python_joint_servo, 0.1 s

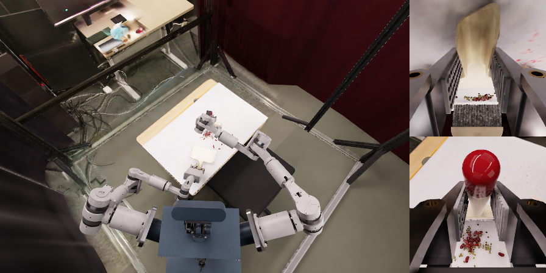R joints -20 104 54 -57 0 89 71, 649 -23 221, 71 -17 -69, -24 -97 0, 21. L joints 41 98 -6 -97 -3 92 83, 380 45 26, 63 -15 -76, 24 97 0, 25. Camera -102 -26 1373, 46 3 -89, 3 -100 -1
right.servo_j([-0.348, 1.809, 0.935, -1.001, -0.004, 1.562, 1.236])
right.gripper.move(0.021)
left.servo_j([0.721, 1.717, -0.105, -1.685, -0.049, 1.603, 1.448])
left.gripper.move(0.025)

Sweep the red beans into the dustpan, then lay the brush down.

right.servo_j([-0.362, 1.802, 0.921, -1.019, -0.008, 1.562, 1.245])
right.gripper.move(0.000)
left.servo_j([0.719, 1.717, -0.103, -1.686, -0.050, 1.603, 1.446])
left.gripper.move(0.000)
